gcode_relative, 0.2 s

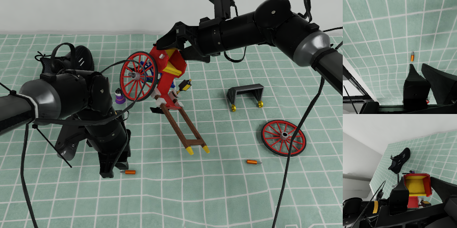R 500 42 207, 32 80 -51, 43 -60 -67, 72. L 303 150 67, 0 -16 -99, 100 -4 0, 22. Camera 12 52 577, 63 -1 -77, -1 -100 1

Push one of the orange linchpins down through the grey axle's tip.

T1 G91 G1 X0.0 Y0.0 Z0.0 A0.0 B0.0 C0.0 S31.8
T2 G91 G1 X1.0 Y-3.0 Z-15.6 A0.3 B0.3 C0.3 S21.1
